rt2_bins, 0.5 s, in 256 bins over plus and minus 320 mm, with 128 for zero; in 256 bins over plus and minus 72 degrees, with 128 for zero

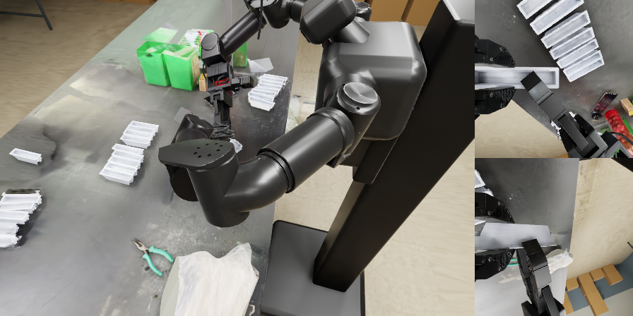R 351 0 197, -29 79 -54, 23 61 76, 38. L 322 32 206, -2 -68 -73, -36 -68 64, 28. Camera 82 711 893, 20 -65 -73, -96 -29 0

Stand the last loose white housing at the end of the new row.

0 128 128 129 128 128 128 107 128 128 128 128 128 128 203
